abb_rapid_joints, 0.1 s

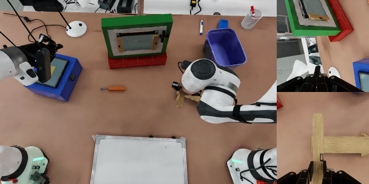R joints 64 -2 -18 -149 -23 149 86, 329 -225 132, 19 -10 -98, -35 -94 3, 24. L joints -34 -30 21 -150 139 184 -35, 438 330 343, 73 -37 -57, -51 26 -82, 0. Camera 0 2 927, 38 0 -93, 1 -100 1
T_ROB_R: MoveAbsJ [64.3,-2.3,-18.2,-149.3,-23.0,149.1,86.2], vmax, fine, tool0;
T_ROB_R: g_MoveTo 23.7;
T_ROB_L: MoveAbsJ [-34.3,-30.0,20.7,-150.1,139.4,183.9,-34.5], vmax, fine, tool0;
T_ROB_L: g_MoveTo 0.5;

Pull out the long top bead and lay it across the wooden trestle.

T_ROB_R: MoveAbsJ [63.9,-1.5,-19.0,-150.0,-19.2,151.8,84.1], vmax, fine, tool0;
T_ROB_R: g_MoveTo 0.2;
T_ROB_L: g_MoveTo 0.1;
